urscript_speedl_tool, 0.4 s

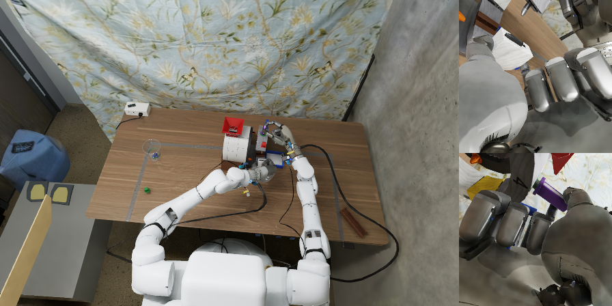R 179 1055 817, -97 0 25, -25 -8 -97, 15, tips -32 -159 231, -31 -184 232, -9 -152 134, 12 -153 130, 32 -157 124. L 178 1187 701, 3 33 94, 100 7 -6, 46, tips -58 142 228, -58 200 230, -23 155 127, -2 156 126, 18 164 119. Camera 1329, 1 84 54, 100 -1 0

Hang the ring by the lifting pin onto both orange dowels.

speedl(in_tool([0.000, 0.000, 0.000, 0.00, 0.00, 0.00]), a=5) # right
rq_move(255) # right
set_thumb([0.000, 0.000, 0.000]) # right
set_index([0.000, 0.000, 0.000]) # right
set_middle([0.000, 0.000, 0.000]) # right
set_ring([0.000, 0.000, 0.000]) # right
set_little([0.000, 0.000, 0.000]) # right
speedl(in_tool([0.011, -0.002, 0.016, -0.03, -0.16, -0.02]), a=5) # left
rq_move(255) # left
set_thumb([0.000, 0.000, 0.000]) # left
set_index([0.000, 0.000, 0.000]) # left
set_middle([0.000, 0.000, 0.000]) # left
set_ring([0.000, 0.000, 0.000]) # left
set_little([0.000, 0.000, 0.000]) # left
